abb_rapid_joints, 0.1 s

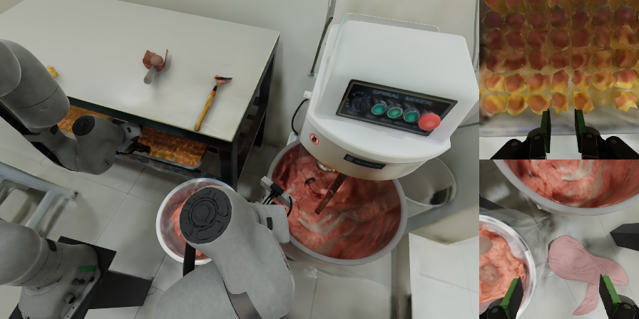R joints -19 -56 84 -132 42 110 68, 189 -53 762, 22 -21 -95, -48 -87 8, 88. L joints 7 34 -2 -150 5 206 4, 487 494 520, 39 -2 -92, -5 -100 0, 31. Camera 40 -43 1353, 51 12 -85, 24 -97 0
T_ROB_R: MoveAbsJ [-18.6,-56.2,83.6,-131.6,41.9,110.3,67.6], vmax, fine, tool0;
T_ROB_R: g_MoveTo 87.6;
T_ROB_L: MoveAbsJ [6.7,34.0,-1.9,-149.7,5.2,205.6,3.9], vmax, fine, tool0;
T_ROB_L: g_MoveTo 30.8;

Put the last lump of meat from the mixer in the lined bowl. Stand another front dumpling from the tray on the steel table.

T_ROB_R: g_MoveTo 87.5;
T_ROB_L: MoveAbsJ [6.8,35.3,-1.9,-148.6,5.4,205.9,3.9], vmax, fine, tool0;
T_ROB_L: g_MoveTo 31.4;
